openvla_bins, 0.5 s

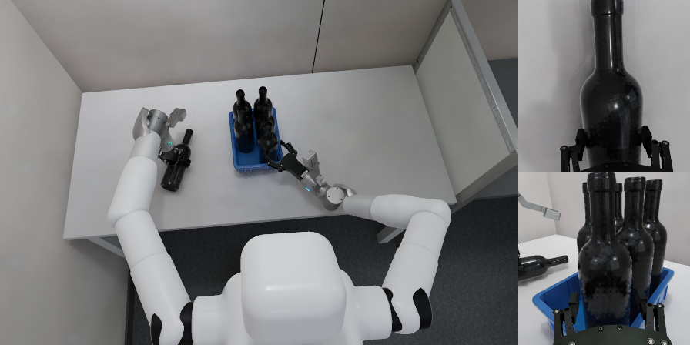R 59 -73 1238, -72 -64 26, 69 -67 28, 69. L -298 -38 1309, 6 39 92, 97 18 -14, 68. Camera 1222, -2 -40 -91

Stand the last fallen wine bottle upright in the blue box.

162 126 88 119 139 139 255 130 132 114 119 128 129 97
